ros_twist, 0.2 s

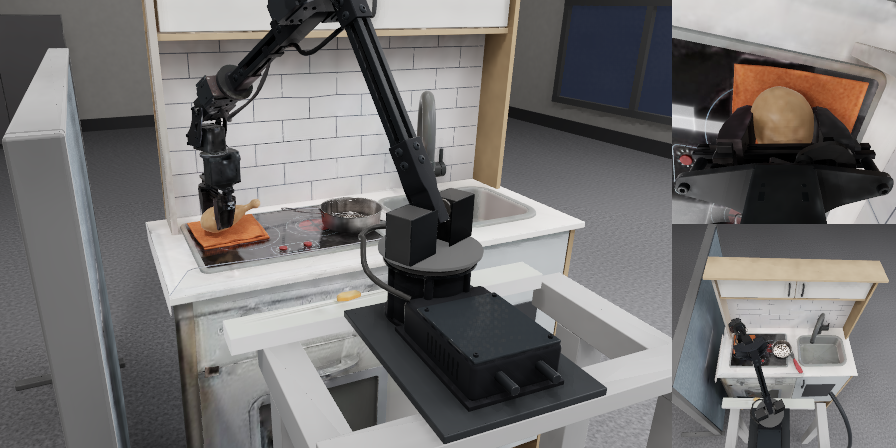R 343 159 98, -1 0 -100, 97 23 -1, 44. Camera -466 283 391, 87 -34 -36, -36 -93 0

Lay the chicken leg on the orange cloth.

twist: {linear: {x: 0.006, y: 0.001, z: -0.002}, angular: {x: 0.00, y: 0.00, z: 0.00}}
gripper: {position: 0.000}
